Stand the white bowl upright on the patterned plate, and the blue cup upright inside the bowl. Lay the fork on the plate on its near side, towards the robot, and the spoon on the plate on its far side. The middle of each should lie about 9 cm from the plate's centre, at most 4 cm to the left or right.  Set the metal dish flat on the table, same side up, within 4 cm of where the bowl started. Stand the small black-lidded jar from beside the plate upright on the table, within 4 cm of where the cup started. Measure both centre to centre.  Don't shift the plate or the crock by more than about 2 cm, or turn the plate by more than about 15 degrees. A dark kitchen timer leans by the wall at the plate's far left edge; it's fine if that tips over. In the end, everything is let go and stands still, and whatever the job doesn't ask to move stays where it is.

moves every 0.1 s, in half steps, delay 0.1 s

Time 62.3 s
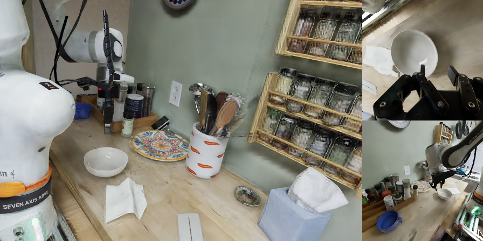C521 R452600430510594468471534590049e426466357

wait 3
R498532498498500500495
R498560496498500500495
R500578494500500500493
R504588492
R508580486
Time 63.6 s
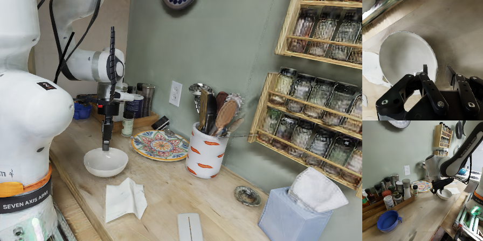C521 R452616427508593465470535589040e431468368

R508516498506500492460
R506514496504500492460
R506512496504500492464
R506512496504502494474
R506510498504502494484
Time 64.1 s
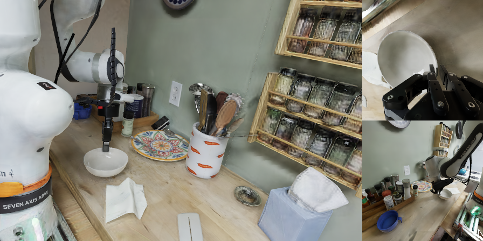C521 R452617427508593465470535589012e432468369

R504510498504502494493
R504510498504500494493
R502510496504500496493
R502510496
R502510496
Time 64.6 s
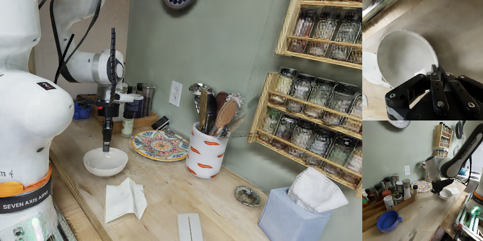C521 R453617427509594466471535589007e432468369

R502510496
R502508496
R502464496
R502420496
R502422496
R498430494
R494450494
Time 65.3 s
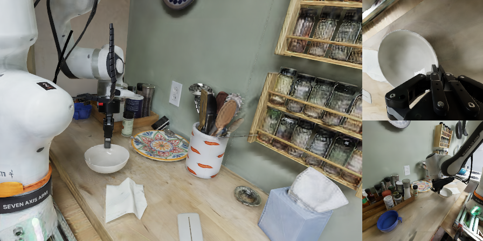C521 R454612427511594467473535590007e430467365

R490468492
R486480490
R486482490
R488484492
R494486494
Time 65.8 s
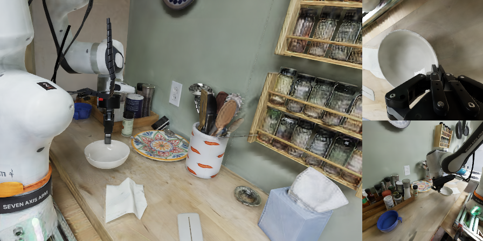C521 R453608427510594467472535590007e428467361

R498490496
R500496498
hold
hold
R502504502
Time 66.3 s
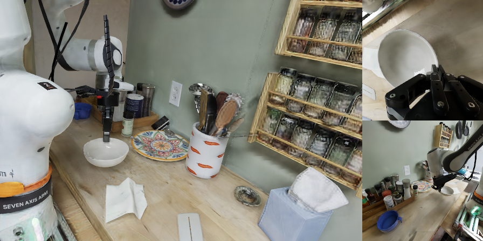C521 R453606426511594468471534590007e427466358

R502504502
R502504502
R500504502
R500504502
R500504504
R500504502
R500504502
R500504502
R500502504
R500502504
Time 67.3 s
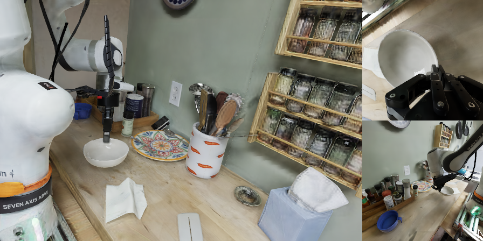C521 R453607426510594467472534590007e427466359

R502500504
R502500506
R502500506
R518492530502494500493
R533486554502488500493
R549482573502484500493
R561482583500480498493
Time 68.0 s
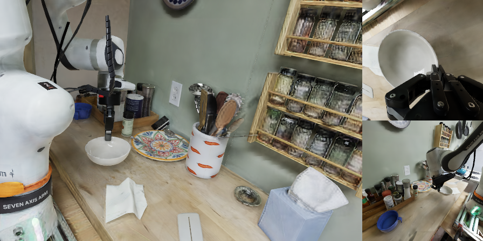C521 R454606430510594469469533589007e428467360

R565484583498480498493
R567486581496480498493
R567486579494480498493
R569488579494480498493
R567488579494480498493
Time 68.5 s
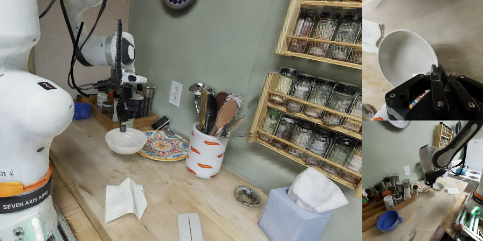C521 R464602445514595473458530586007e433468369

R567490581494480498493
R567494581492478498493
R567496581492478498493
R567502583492478498493
R569506583492478498493
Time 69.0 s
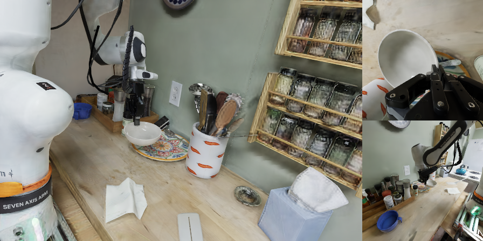C521 R474601461518595475448531579007e439472380

R567510583492478498493
R567512583492480496493
R563514579492480496493
R549510559494486496493
R541518547494488498493
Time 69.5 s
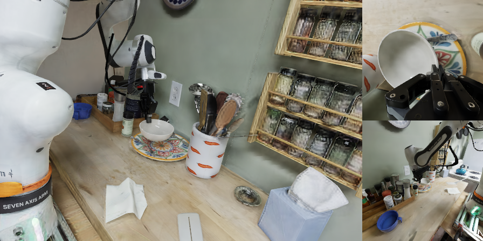C521 R483603476521595476438532572007e445478391

R536524535494490498493
R532524526494490498493
R524526518494492496493
R518524510496496496493
R514522506
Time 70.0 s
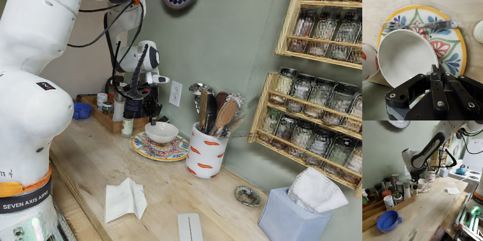C521 R487609481522594475435533568007e448483398

R512518504
R512516506
R512510506
R512510506
R512512506
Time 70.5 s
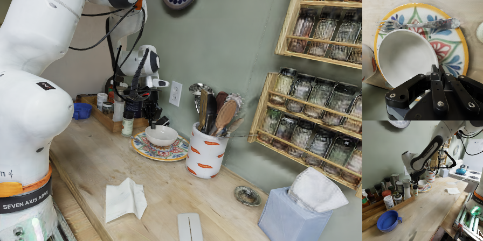C521 R488612481522594474434534567007e449485400

R510510506
R510508506
R510502506
R510500506
R510498508
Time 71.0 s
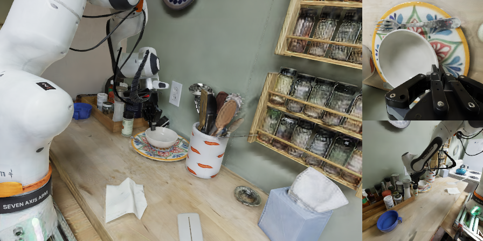C521 R488614481522594474434534567007e449486401

R510498508
R508498506
R504500504
hold
hold
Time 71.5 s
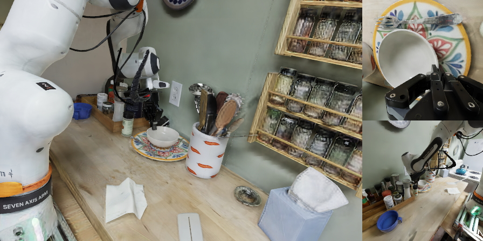C521 R489614482524594475435535567007e449486401

hold
hold
hold
R498500500500498502520
R498500500500498502520
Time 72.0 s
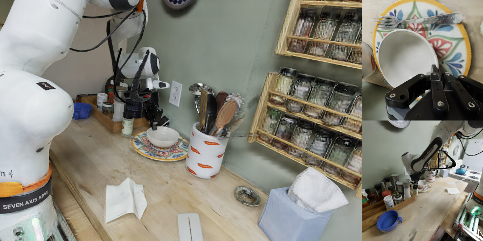C521 R489614482524594475435535567007e449486401

R498500498500498502518
R498502496500500502509
R498502494
R498502494
R498502494
R498502494
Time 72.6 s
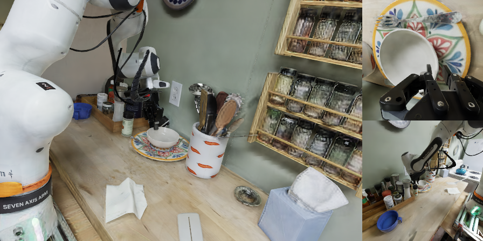C521 R489614482524594475435535568027e450486401

R496502496
R496502496
R496502496
R484460504
R474418514
R456406493500498502500
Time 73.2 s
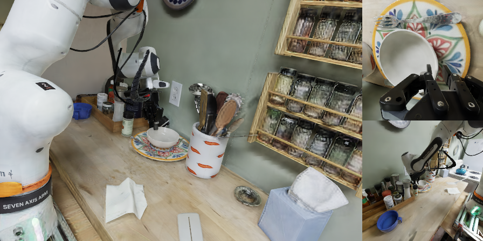C521 R489613483524594475435535567027e449485400

R444404471
R441422449500496502500
R435444427
R431458413500496502500
R429464409
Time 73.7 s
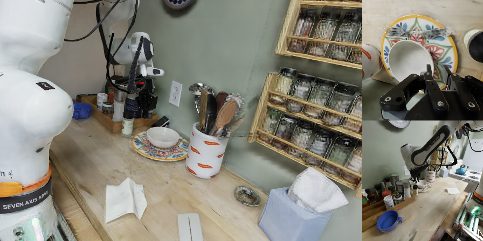C521 R480600479524594477433534566027e444478392

R419468423502496504507
R411470439504494504507
R407474451506494504500
R402480469508494504500
R400484483508494504500
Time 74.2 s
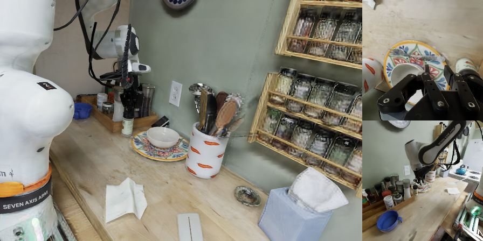C521 R465597468523594476430533563034e437472382

R400486495508496504500
R400490509508496504500
R400494519508498504500
R402496525508498504500
R406498533508500504506
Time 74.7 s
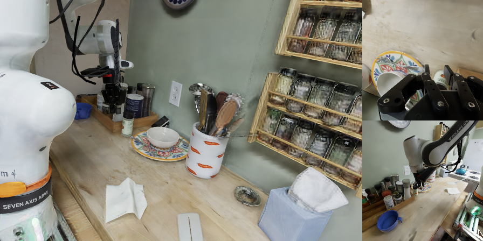C521 R447596468522596480425529559034e432471379

R407500541506500504506
R407502549506500504505
R407504561504500504500
R407506569504500506500
R411508573504500506500
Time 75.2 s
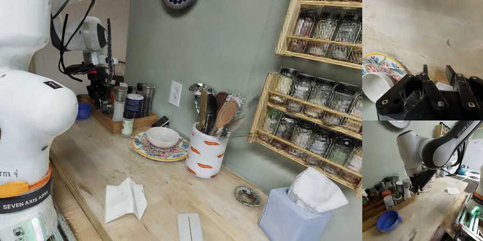C521 R431596473521596484421526556040e430471381

R413508575
R415508577502500504500
R417508579
R421508579500500502506
R423508581500500500506
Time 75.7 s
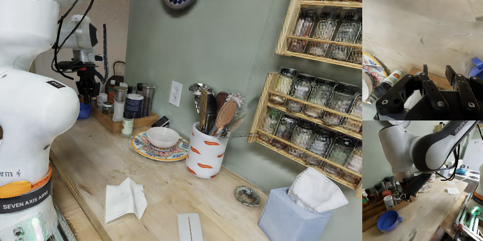C521 R415597484517598488418521554041e430475390

R427508581500498500500
R427508583
R427508583498500498500
R429508585500500498500
R429510585500498498504
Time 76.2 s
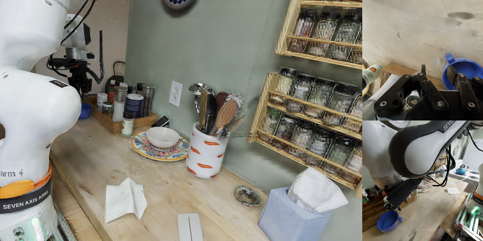C521 R401598496515598490416518551046e428482401

R431510587
R433510583500500496500
R451510567
R457510559
R465508554500502496500
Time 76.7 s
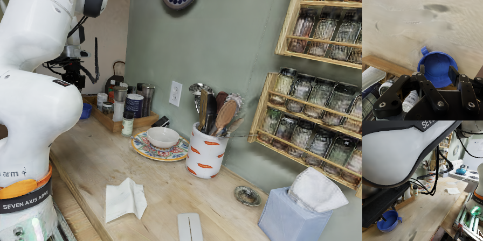C521 R389599508514599491414516548050e424491411

R469506552
R473504546
R477504540498502494500
R482506534500502494500
R484506532500502494500
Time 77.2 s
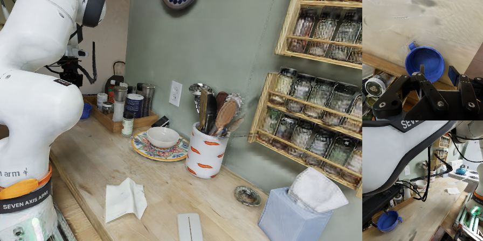C521 R384600514513599492413515547050e422496415

R488506528500502494500
R488504526500502492500
R490504524500502492500
R492502522500502492500
R496502518498502492500
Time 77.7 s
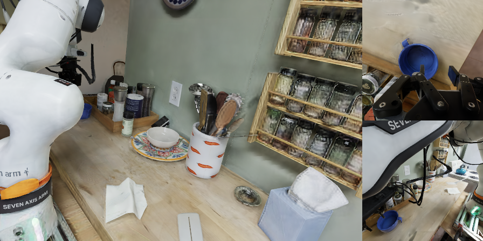C521 R380600518512599492413514546050e421500418

R500502514498502492500
R502502512500502494500
R502504510500502494500
R502502510500502494500
R502502510500502494500
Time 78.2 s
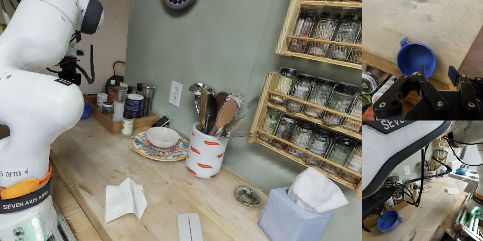C521 R380600519512599492413515546050e420501419

R502502508500502494500
R500502506
hold
hold
hold
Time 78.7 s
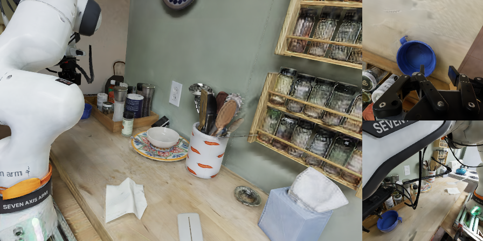C521 R380601520515599492413517547050e418503420

hold
hold
hold
hold
R500528502500500500493
R502556508500500500493
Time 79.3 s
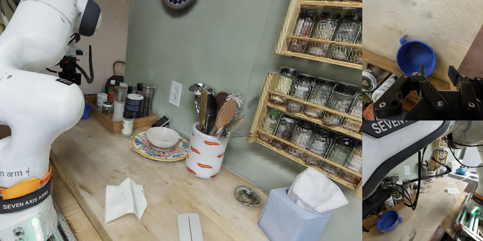C521 R380601520515598492414517547049e418504420

R502574510500500500492
R500582514
R498574514
R498562512
R498542512
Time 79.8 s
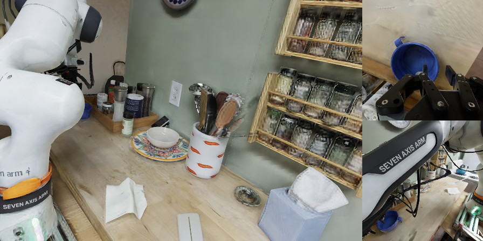C521 R382613520516598490414519547040e418508423

R498526510
R496514510
R494508508
R494506508504498502460
R494506508504498502460
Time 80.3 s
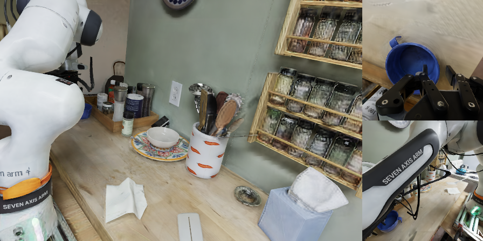C521 R382617520516598490414519547038e418510424

R496506508504498502464
R496506508504498502474
R496506508504498502484
R496504506504498502493
R496504504502498502493
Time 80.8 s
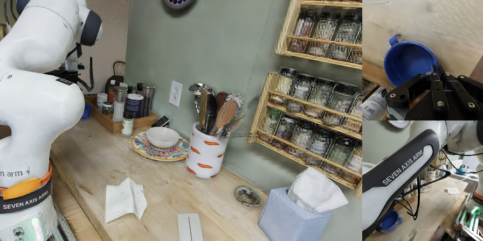C521 R382617520516598490414519547007e418510424

R498504500502500502493
R498504500
R500504498
R500504496
R500504496
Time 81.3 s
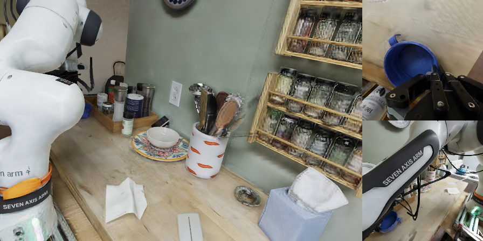C521 R381617522515598492414517547007e417510424

R488464484
R476422472
R478420470
R484426466
R497446464494502498493
R505466464492504498493
R506476466492504500493
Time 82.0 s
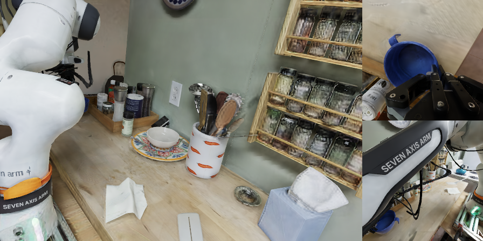C521 R378610522515599495413516546007e417506422

R504478470492504500493
R504476472492504500493
R504476476494504500493
R504480482
R502490490
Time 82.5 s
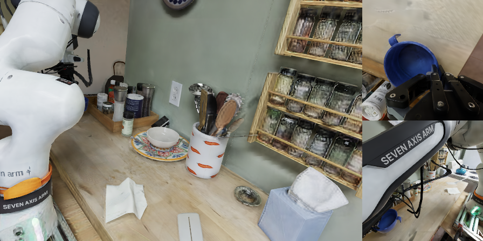C521 R378608519516598492413517546007e417505421

R502498494
R500504498
R500506502
R498504504
R496502506
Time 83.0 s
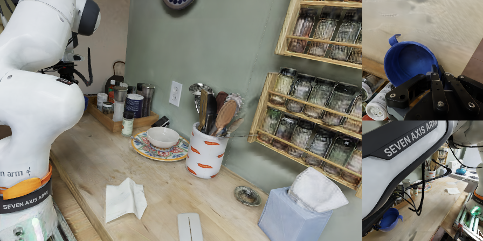C521 R379607517516598491414518547007e417503420

R496502506
R496502506
R498502506
R498502506
R498502506
R498502506
R498502506
R498502506
R498502506
R498502506
R498502506
R498502506
R500502504
R500504504
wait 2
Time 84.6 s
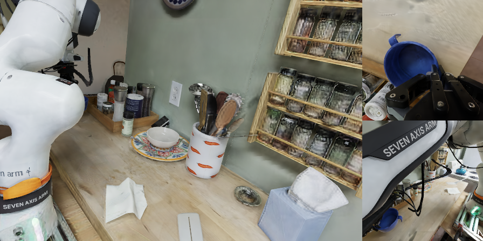C521 R378607518515598492413517547007e417503420

hold
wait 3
R520494478
R541488457
R559484435500502500493
R575476415
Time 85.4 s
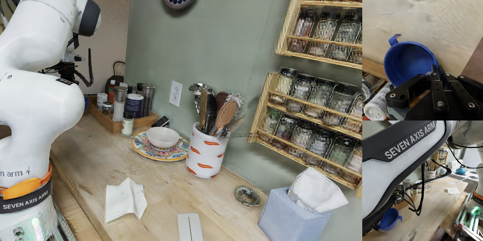C521 R380608517515599492414517547007e418502419

R579470401
R580466393498502500493
R580468387
R580470387
R580472389500498500493
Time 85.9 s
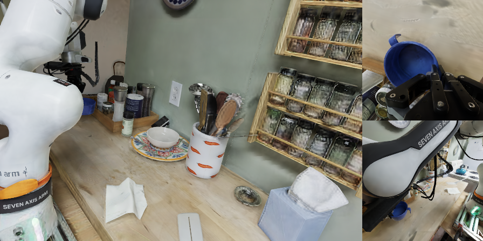C521 R391605508515599491415517550007e424492412

R582472391
R582472391500500500493
R582472393
R582472395
R583472399
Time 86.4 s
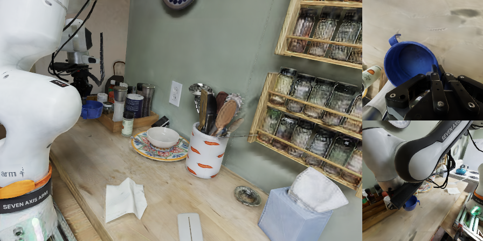C521 R406602493515598490416518552007e428481399

R585474401500498500493
R587474403
R587476405502500500493
R585476409
R587476413
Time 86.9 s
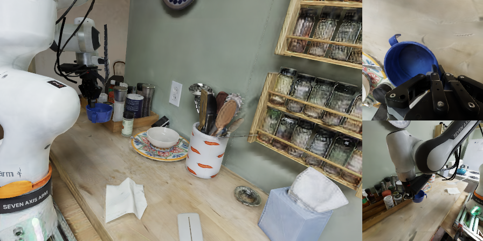C521 R420599481515598490417518553007e430474386

R589476417502500500493
R589478421
R591480429
R593482437
R593484443502500502493
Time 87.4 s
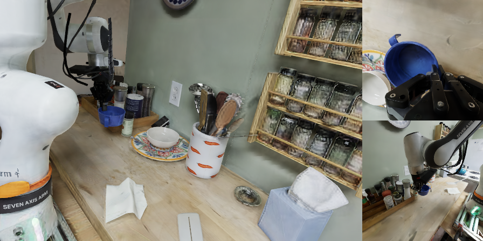C521 R437596471516598489418519554007e430470376

R595486453
R595488465
R594490473
R592492485
R592494495
